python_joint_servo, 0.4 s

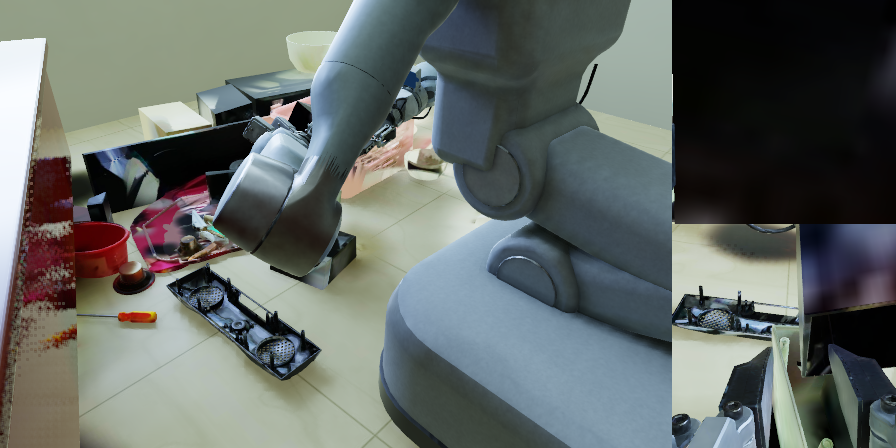R joints -28 39 -39 85 33 24 -49, 364 -23 288, -5 94 -34, 98 12 18, 29. L joints 75 -42 -4 -111 -87 16 9, 399 47 323, 57 -76 -29, -26 -51 82, 95. Camera -424 737 780, 63 -57 -53, -67 -74 0
right.servo_j([-0.488, 0.675, -0.687, 1.491, 0.575, 0.426, -0.863])
right.gripper.move(0.029)
left.servo_j([1.317, -0.724, -0.065, -1.945, -1.520, 0.274, 0.151])
left.gripper.move(0.095)

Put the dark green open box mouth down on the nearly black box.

right.servo_j([-0.441, 0.714, -0.715, 1.453, 0.505, 0.335, -0.900])
left.servo_j([1.152, -0.703, -0.063, -1.871, -1.516, 0.421, 0.166])
left.gripper.move(0.054)
